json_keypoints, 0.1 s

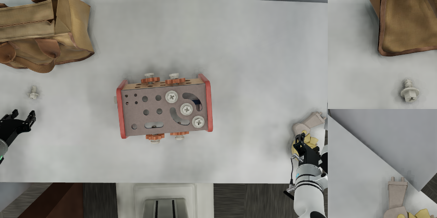R 287 -413 94, 31 -43 -85, -69 -71 11, 50. L 370 419 71, 41 -3 -91, -7 -100 0, 45. Camera 489 4 858, -13 0 -99, 0 -100 0
{"right": {"points": [250.2, -361.5, 195.4, 311.4, -388.3, 89.7, 262.7, -438.3, 97.5]}, "left": {"points": [320.0, 423.0, 180.1, 367.7, 387.1, 71.1, 371.9, 451.6, 70.9]}}

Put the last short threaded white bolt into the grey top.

{"right": {"points": [250.1, -361.5, 195.4, 311.5, -388.2, 89.7, 262.5, -438.6, 97.7]}, "left": {"points": [329.1, 421.2, 171.8, 379.5, 385.0, 64.0, 383.8, 450.5, 63.9]}}
